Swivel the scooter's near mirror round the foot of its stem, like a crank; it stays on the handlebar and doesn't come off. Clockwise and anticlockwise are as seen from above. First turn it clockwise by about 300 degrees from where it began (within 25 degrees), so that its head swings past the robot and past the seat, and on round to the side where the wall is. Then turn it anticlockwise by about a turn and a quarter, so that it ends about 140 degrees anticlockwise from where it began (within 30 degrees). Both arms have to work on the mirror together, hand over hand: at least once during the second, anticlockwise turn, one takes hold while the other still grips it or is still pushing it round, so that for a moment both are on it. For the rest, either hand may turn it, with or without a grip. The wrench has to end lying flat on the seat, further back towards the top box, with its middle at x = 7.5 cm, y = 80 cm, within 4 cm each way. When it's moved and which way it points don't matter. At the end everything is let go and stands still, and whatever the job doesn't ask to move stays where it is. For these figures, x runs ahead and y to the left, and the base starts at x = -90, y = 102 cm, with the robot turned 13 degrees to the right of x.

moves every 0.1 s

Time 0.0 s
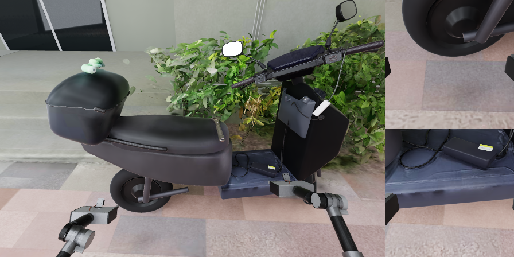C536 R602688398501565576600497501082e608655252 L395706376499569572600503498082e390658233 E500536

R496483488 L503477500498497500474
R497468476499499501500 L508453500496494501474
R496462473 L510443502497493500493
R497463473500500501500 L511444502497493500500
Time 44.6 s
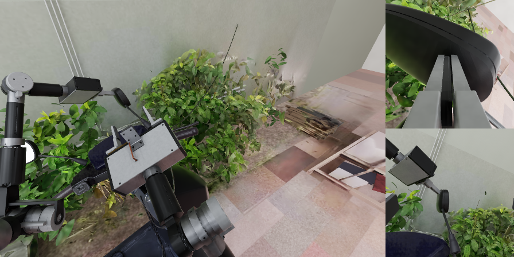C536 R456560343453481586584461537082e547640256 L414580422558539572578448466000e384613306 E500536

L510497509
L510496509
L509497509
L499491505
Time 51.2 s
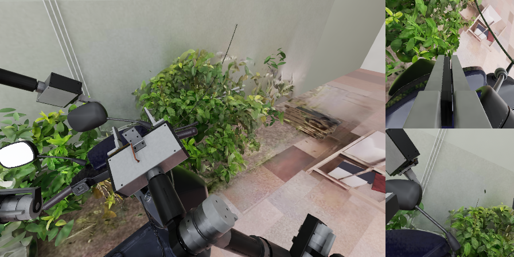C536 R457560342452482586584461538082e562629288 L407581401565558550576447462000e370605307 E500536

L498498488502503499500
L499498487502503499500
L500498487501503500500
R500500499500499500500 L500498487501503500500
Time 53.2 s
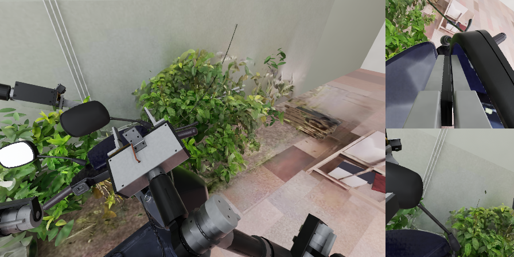C536 R457560341452482586583461539082e562629288 L414571376581545539558452434000e370612302 E500536

L508493493503504498500
L509493493503504499500
L510492492503503498500
R501500499499499500500 L510492492503503498500
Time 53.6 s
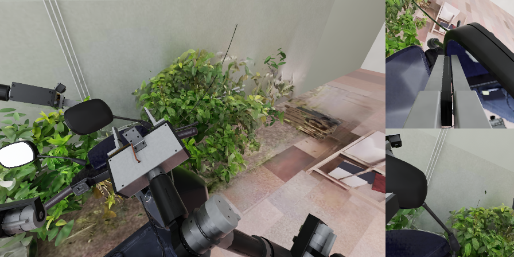C536 R457559341451483586583461540082e562629288 L417569373584541536554453430000e372613302 E500536

L509493493502503499500
L510493495503503498500
L511493495504503497500
L512493495503503497500
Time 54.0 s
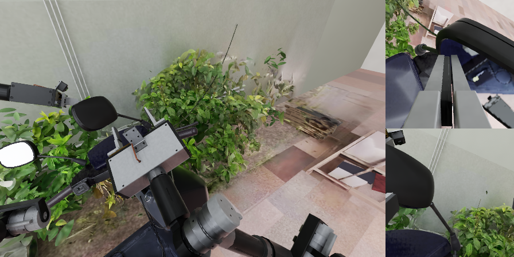C536 R457559341451483585583461540082e562629288 L421566370586537535549455426000e375614303 E500536

R500499500 L512492495503503497500e514501503
R500499499 L511493496504503497500e514501503
L511493497504503497500
L512492498503502497500
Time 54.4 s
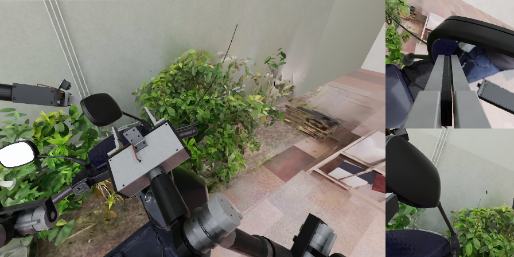C536 R458559341451483585583461540082e562629288 L426563369589531533544457421000e380615303 E500536

L512492498503502497500
L512492498503502497500
R501500499 L511493498503502497500
R501499499 L512493499503502497500
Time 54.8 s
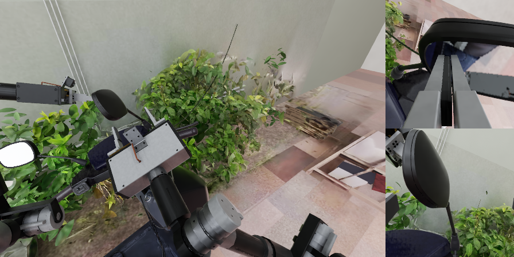C536 R458559340451483585583461540082e562629288 L431560368591525532540458418000e384616303 E500536

L513493501502501497500
L513493501502501497500
L512493501502501497500
L511494501502500498500
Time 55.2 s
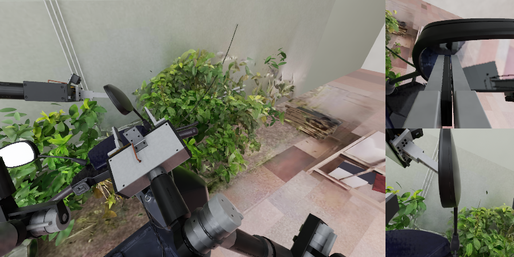C536 R458559340451483585583461540082e562629289 L436557369593521532538459417000e388617304 E500536

R500498505499499500500 L508496501e512500501
R499496511499498501500 L505498500e510499501
R499495514499498501500 L504497500500500499500
R499496513499498500500 L503498501
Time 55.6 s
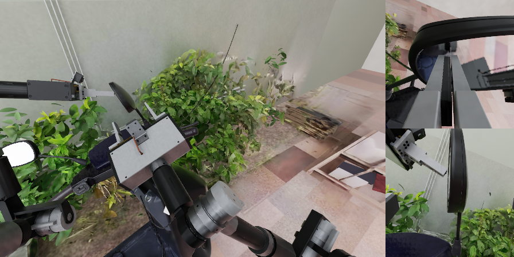C536 R457557344448484584582463543082e564628291 L438556369593520532537460417000e391616304 E500536

R500496509 L503499500
R500497508499499500500 L503499500
R499498509499498500500 L502499501501500499500
R499497509499499501500 L502498501
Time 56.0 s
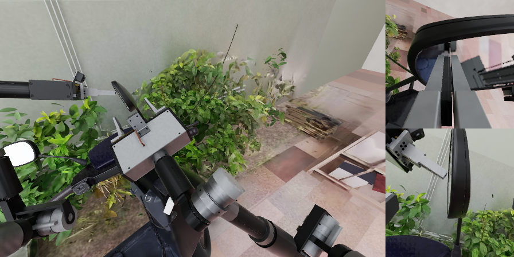C536 R457556348446485583581464546082e565626293 L439556370593519532537460416000e392617304 E500536

R499498509499499501500 L502499500
R498498507 L502499500
R499498506499499500500 L502499501
R499498505 L502499500
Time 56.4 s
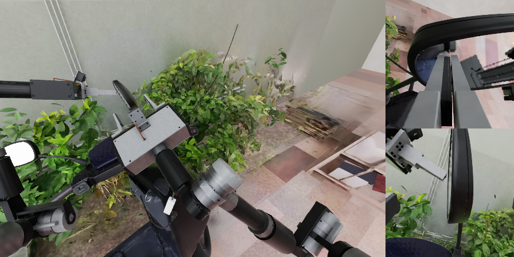C536 R456555350445485582581465548082e565625295 L440555370593518532537460416000e392617304 E500536

R500498505e499502498 L502498500
R500499505e498502497 Le507499501
R499500505499499500500 Le508500501
R499499504 L502499500
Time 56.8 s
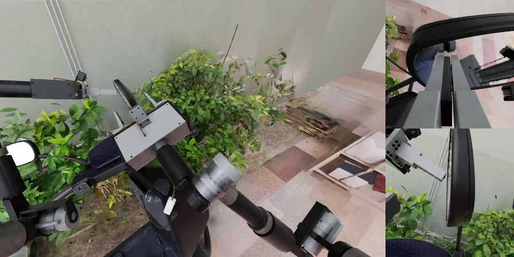C536 R455555353444486582580465549082e565624295 L440555370593518532537460416000e394616305 E500536

R500498503 L501499500500500499500
R499499503500499500500 L501499500
R499499503
R500499504e498502497 L501499501
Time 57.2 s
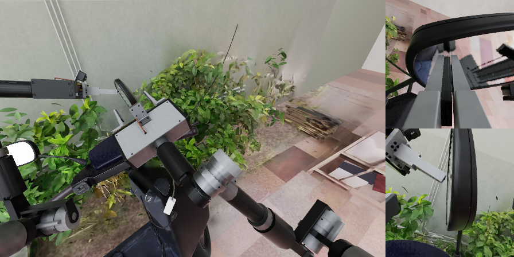C536 R455554354444486581580465549082e565624295 L440555370593518532537459416000e394616305 E500536

R499499503499499501500e497503496
R499500503 L501499500
R500499504 L502499500
R500499503
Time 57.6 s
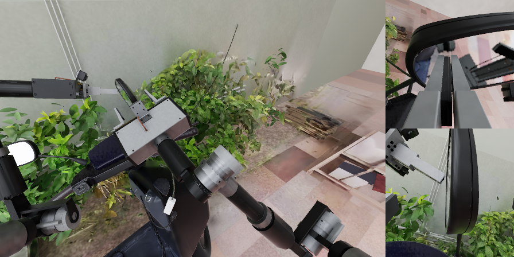C536 R455554356443486581580466550082e565624295 L441555370593518532537460416000e395616305 E500536

R499499503
R499499503 L501500501
hold
hold
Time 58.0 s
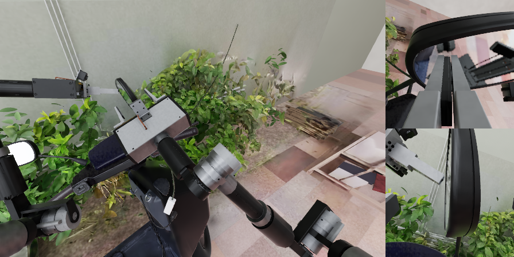C536 R455554356443486581580466550082e565624295 L441554370593518532537459416000e395616305 E500536

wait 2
R501500501499498500495 L501498500500499499506
R502499502498497500495 L502497500
R503498503499498500492 L503498501
R503499502499497500492 L503498501
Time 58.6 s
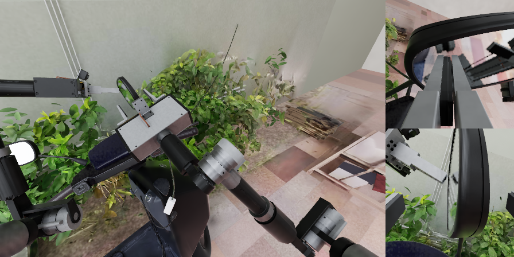C536 R455554357440488579578467554072e567623297 L442554371593517533537459417000e396616305 E500536

R503499502499498500492 L502499501501499499500
R503499502499498500492e500503497 L502499501
R502499501499498500492e500504496
R503500502498498501492 L502500501
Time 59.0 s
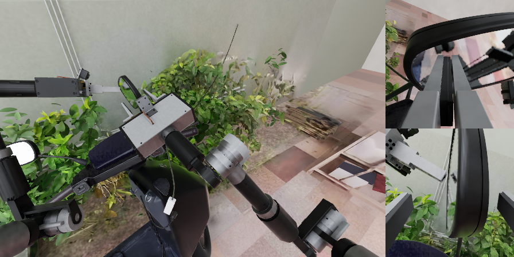C536 R456554358438489578576468556059e568623297 L443553371593516534538459417000e397616305 E500536

R502499502499498501492 L502499501
R503499502499499500492 L502499501
R503499501499498500492 L502500501
R502498502499498501492 L502499501
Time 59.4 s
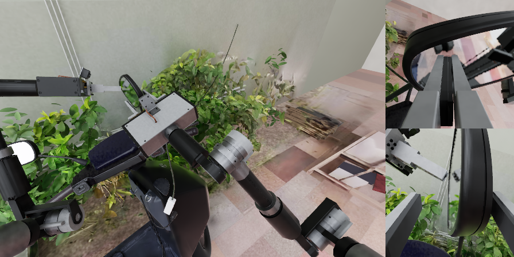C536 R457553359437490577575469558046e569623297 L444553371593516534538460417000e397616305 E500536

R502499502499498500492e500503497 L502499501
R501499500499498500492e499503497
R501500501499499501492
R500499500500500500492
